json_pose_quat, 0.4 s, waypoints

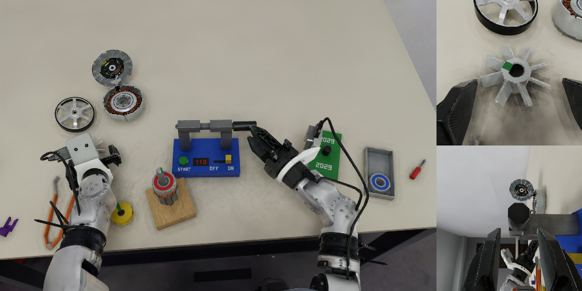R 391 -124 102, 89 46 0, 0 -1 -100, 35. L 473 206 25, 86 13 -50, 15 -99 0, 75. Camera 60 31 687, 48 -12 -87, -25 -97 0
{"right": {"position": [0.391, -0.124, 0.102], "rotation": [0.602, -0.605, 0.366, -0.370], "gripper": 0.035}, "left": {"position": [0.473, 0.206, 0.025], "rotation": [0.036, -0.862, -0.066, -0.501], "gripper": 0.075}}

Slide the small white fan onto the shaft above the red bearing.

{"right": {"gripper": 0.036}, "left": {"position": [0.475, 0.210, 0.022], "rotation": [0.039, -0.862, -0.065, -0.501], "gripper": 0.053}}
